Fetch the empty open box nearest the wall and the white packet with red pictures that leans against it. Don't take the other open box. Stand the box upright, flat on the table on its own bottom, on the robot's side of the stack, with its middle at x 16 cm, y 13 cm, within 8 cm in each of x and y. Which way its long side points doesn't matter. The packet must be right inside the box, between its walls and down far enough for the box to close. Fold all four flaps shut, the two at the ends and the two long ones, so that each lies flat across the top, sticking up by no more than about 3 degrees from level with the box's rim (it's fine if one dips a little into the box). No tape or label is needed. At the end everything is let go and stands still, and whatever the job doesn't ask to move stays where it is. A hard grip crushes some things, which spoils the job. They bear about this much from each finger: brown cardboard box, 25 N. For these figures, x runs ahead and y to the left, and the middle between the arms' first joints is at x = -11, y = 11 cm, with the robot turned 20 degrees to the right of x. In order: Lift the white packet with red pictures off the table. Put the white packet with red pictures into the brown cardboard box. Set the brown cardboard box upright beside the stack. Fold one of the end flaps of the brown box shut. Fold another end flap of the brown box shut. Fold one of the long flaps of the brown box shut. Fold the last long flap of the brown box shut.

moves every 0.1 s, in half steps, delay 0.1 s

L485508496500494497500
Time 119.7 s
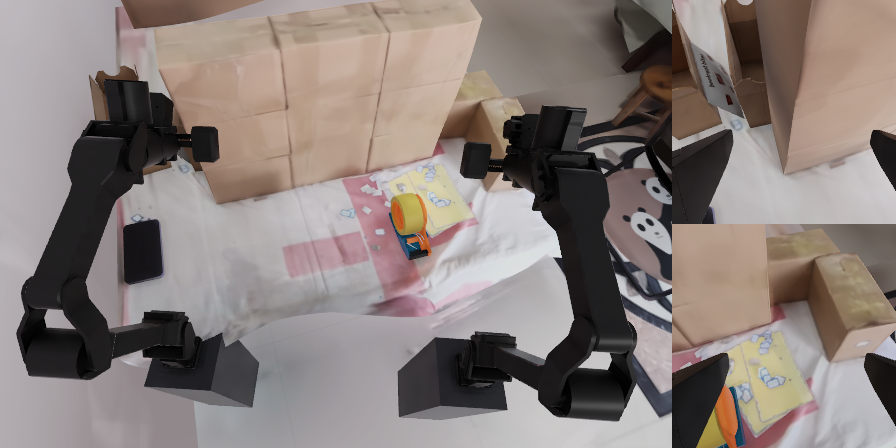C560 R583634370505562579600499494086 L427637380502565576600500497087

L472516491499490494500
L442540492500480487500
L419560495499472482500
L410580511499468477481
L417584525502470477481
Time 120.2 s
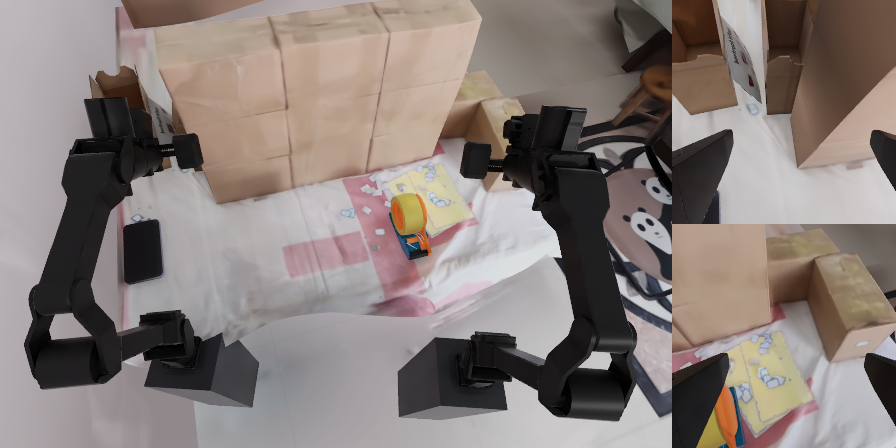C560 R583634370505562579600499494086 L414647378496567574599491513081

L426590542505478476474
L436594552507482478490
L454588553507488480475
L466580549507494483495
L479554535506498489491
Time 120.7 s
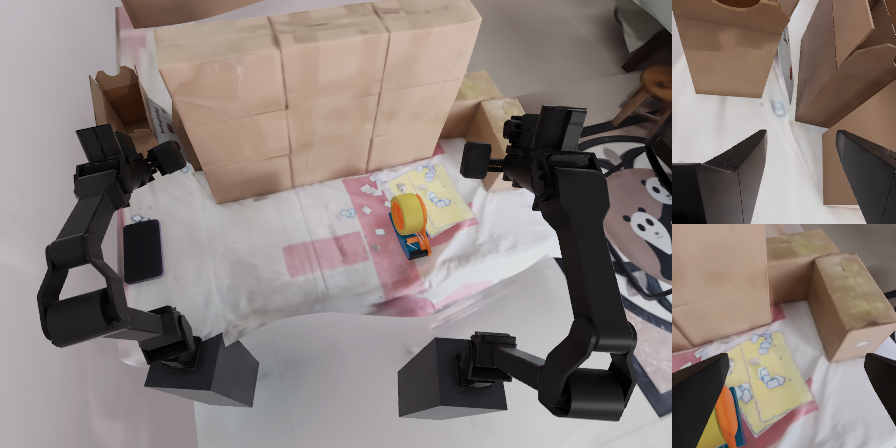C560 R583634370505562579600499494086 L398669389495564576591471530035

L489534522502500494507
L496514509
L498504503
hold
hold
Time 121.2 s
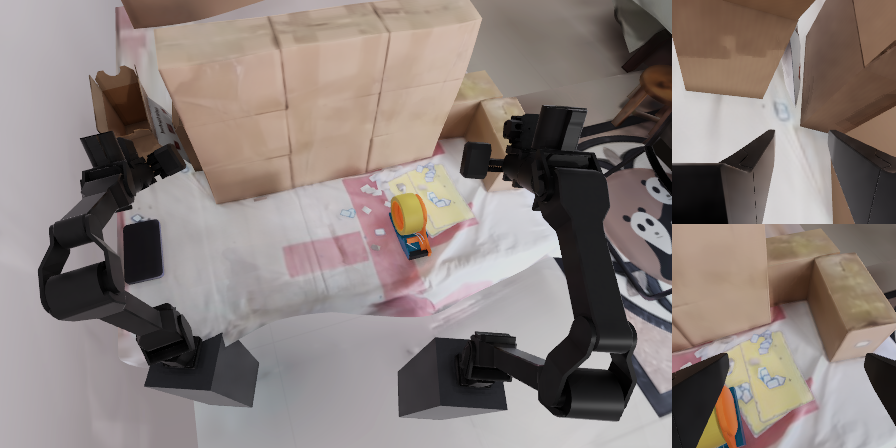C560 R583634370505562579600499494086 L396676393498563577590467530033

L496504515510498497500
L493510530518496496500
L486524556532494494500
L482530579542494491500
L483532587542494491493
L484530585536494492493
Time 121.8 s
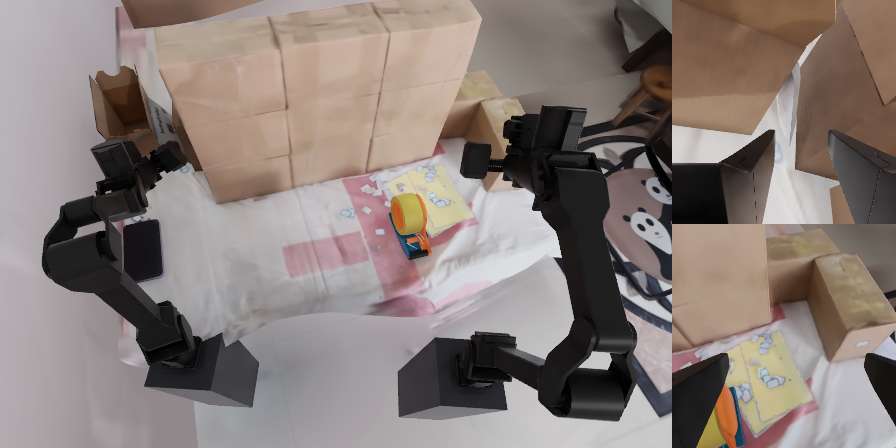C560 R583634370505562579600499494086 L393681405496544590586456525031

L490526567525496493495
L492516551515498496500
L497510535507500498500
L497506528
L499506519
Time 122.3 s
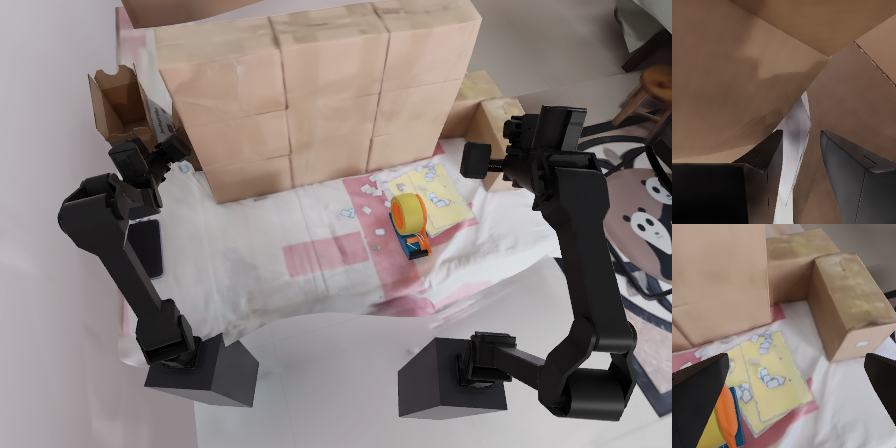C560 R583634370505562579600499494086 L391686420496529596584449519023

L498504513
L499502504500500500476
L499500502500500500476
L500502500500500500489
L500500500500498500494
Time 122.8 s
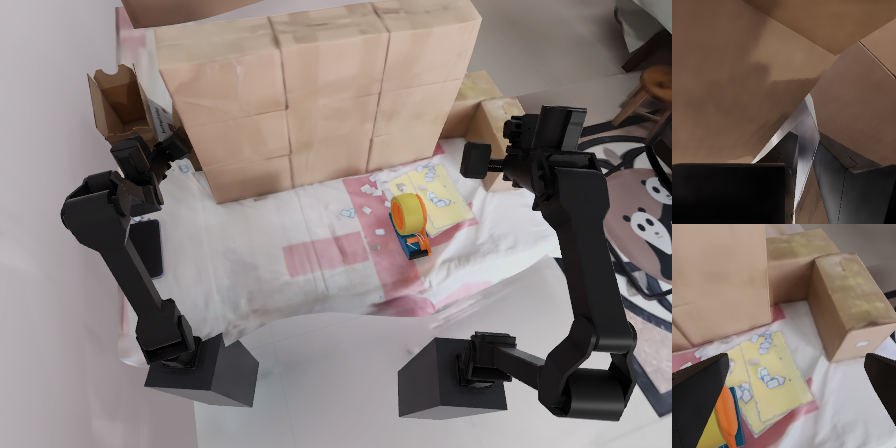C560 R583634370505562579600499494086 L390687422496529596584449519006

L500500500500500500495
L500500500500500500495
hold
hold
hold
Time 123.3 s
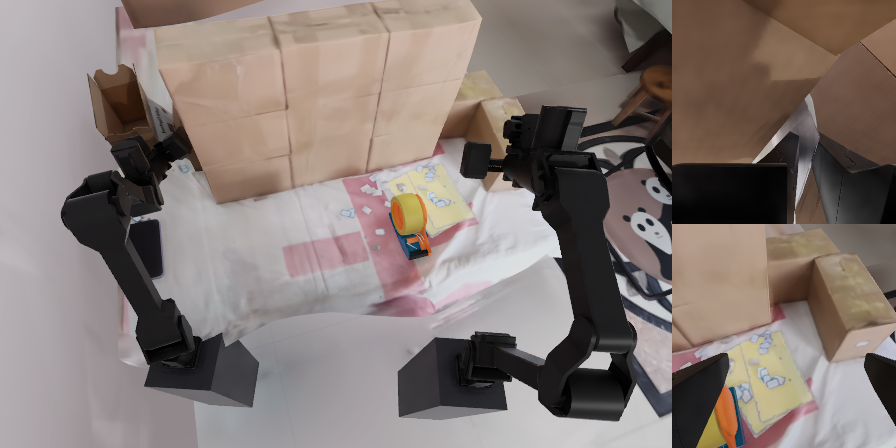C560 R583634370506562579600499494086 L390687422495529596584449520005

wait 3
R488496506504494498500 L503486490499500504495
R473496513505488496500 L508474479497502508495
R442494524510476493500 L517448453494506515495
R420492531516466489500 L526428432489508522495
R403492530517460487500 L534428411485510526495
R398494527517460487500 L537434400485512531495
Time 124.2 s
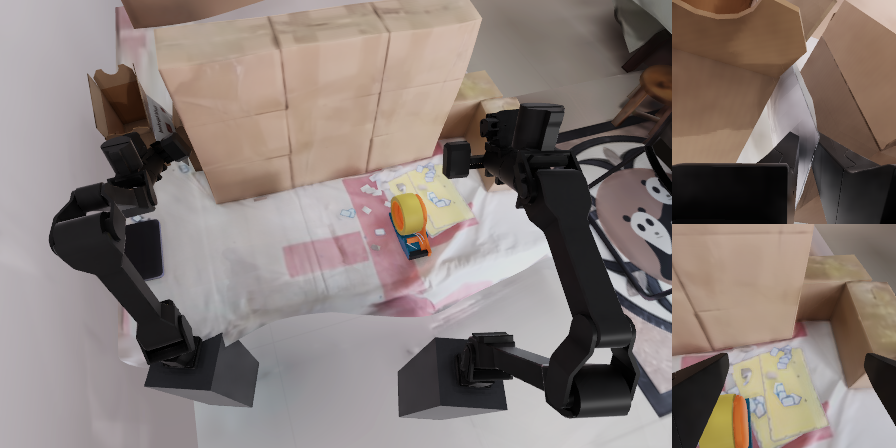C560 R571633375494555583599492512086 L394676411496534594590460518005

R394496519518460489500 L539450390483512533495
R393502513518460489500 L539460387481512533495
R392504505517462490500 L542480382478516533495
R393508500516464489500 L541486381475518537495
R394510492516464489500 L538496379471520539495
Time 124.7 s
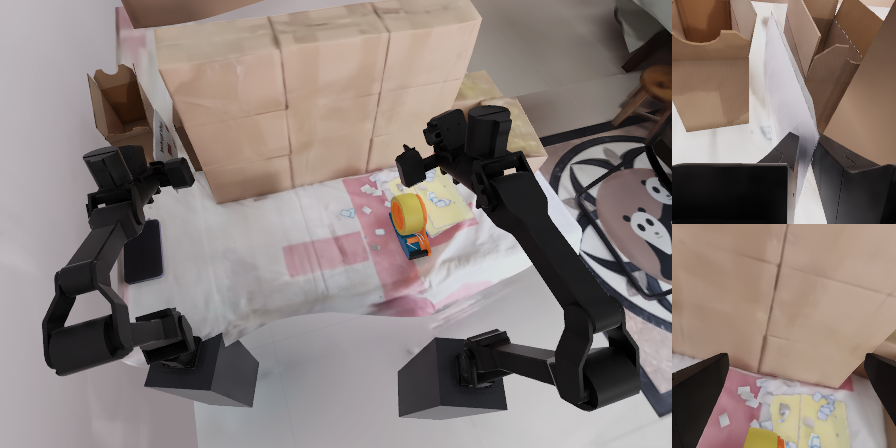C560 R544633378470543585588479542086 L404665383497548588599489509005

R395512484517464490500 L536500377469522542495
R397518478516464492500 L530496383462526544495
R397518474516466492500 L522488389458528546495
R399522465513466492494 L513470408457530545495
R403524460513466492494 L508460422455534544495
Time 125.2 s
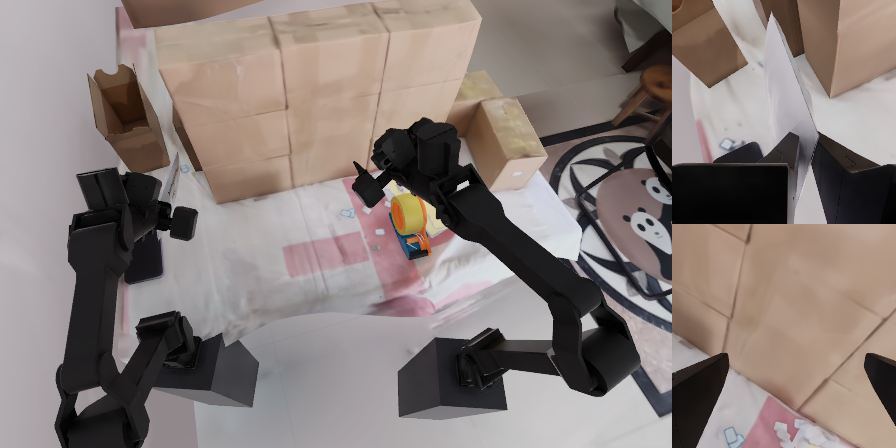C560 R518636373447535577569465563084 L412662354493571570595525484005

R407526454515468494493 L511458438461542539495
R411528449515468494500 L515466449464548535495
R416530443513468492491 L523478465471554529495
R418532439513468492500 L529484477477560525495
R422536435515470494492 L536492492483564520495
